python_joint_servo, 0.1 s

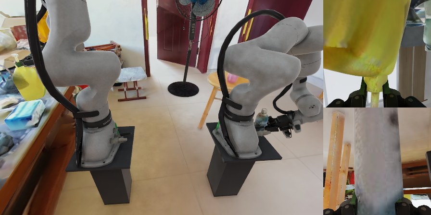R joints -53 70 -22 -95 50 96 5, 209 -631 159, 26 81 -53, -94 34 6, 48. L joints 12 18 18 -124 79 103 42, 343 781 572, -48 85 -20, -87 -49 0, 25. Camera -524 66 847, 82 -5 -57, -6 -100 0
right.servo_j([-0.929, 1.217, -0.377, -1.663, 0.875, 1.679, 0.087])
right.gripper.move(0.048)
left.servo_j([0.215, 0.315, 0.316, -2.162, 1.379, 1.803, 0.739])
left.gripper.move(0.025)

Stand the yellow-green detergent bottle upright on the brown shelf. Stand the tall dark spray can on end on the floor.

right.servo_j([-0.916, 1.155, -0.385, -1.736, 0.875, 1.683, 0.064])
right.gripper.move(0.008)
left.servo_j([0.192, 0.263, 0.316, -2.156, 1.370, 1.738, 0.784])
left.gripper.move(0.000)
